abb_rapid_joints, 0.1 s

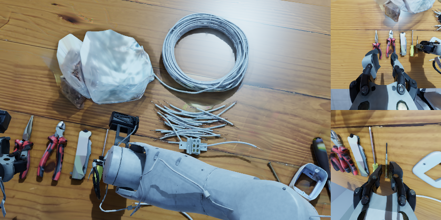R joints -5 -107 -37 -58 82 37 0, 381 186 14, 22 31 -93, 0 -95 -31, 18. L joints 114 -47 -110 -132 43 16 -65, 345 378 171, 58 1 -81, 1 -100 -1, 31. Camera 188 19 1029, 33 6 -94, 16 -99 0
T_ROB_R: MoveAbsJ [-5.1,-106.8,-37.2,-58.2,82.1,37.4,0.1], vmax, fine, tool0;
T_ROB_R: g_MoveTo 17.5;
T_ROB_L: MoveAbsJ [114.3,-46.8,-110.4,-132.3,43.4,15.5,-65.0], vmax, fine, tool0;
T_ROB_L: g_MoveTo 30.8;

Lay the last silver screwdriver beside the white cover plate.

T_ROB_R: MoveAbsJ [-1.1,-104.8,-34.9,-63.3,83.9,39.9,-1.2], vmax, fine, tool0;
T_ROB_R: g_MoveTo 18.9;
T_ROB_L: g_MoveTo 31.4;
